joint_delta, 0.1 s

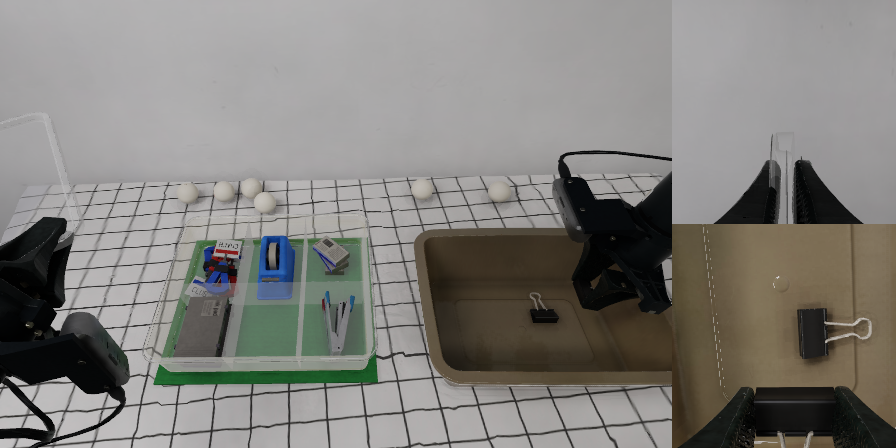R joints -6 99 -66 14 62 -99, 317 -286 102, 2 20 -98, 100 -7 0, 32. L joints 5 40 -9 20 -29 70, 267 283 269, 100 -6 0, 0 0 -100, 6. Camera 13 18 546, 69 2 -73, 0 -100 -3

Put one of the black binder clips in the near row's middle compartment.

R534483484496521554493 L500500500500500500494
